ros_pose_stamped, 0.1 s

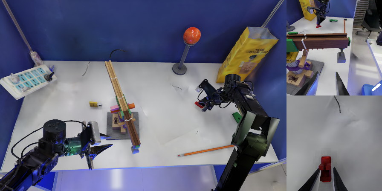R 472 -376 54, 34 35 -87, 71 -70 -1, 18. L 235 62 188, 24 -91 -34, -97 -25 -1, 23. Camera -2 9 853, 54 -10 -84, -6 -99 8
right_pose: {position: {x: 0.4719, y: -0.3762, z: 0.0537}, orientation: {x: -0.893, y: -0.374, z: -0.231, w: 0.100}}
right_gripper: {position: 0.0184}
left_pose: {position: {x: 0.2355, y: 0.0619, z: 0.1875}, orientation: {x: 0.648, y: -0.502, z: 0.455, w: 0.347}}
left_gripper: {position: 0.0232}

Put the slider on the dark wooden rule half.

right_pose: {position: {x: 0.4726, y: -0.3749, z: 0.0571}, orientation: {x: -0.890, y: -0.375, z: -0.237, w: 0.102}}
right_gripper: {position: 0.0082}
left_pose: {position: {x: 0.2356, y: 0.0619, z: 0.1877}, orientation: {x: 0.648, y: -0.503, z: 0.455, w: 0.347}}
left_gripper: {position: 0.0242}
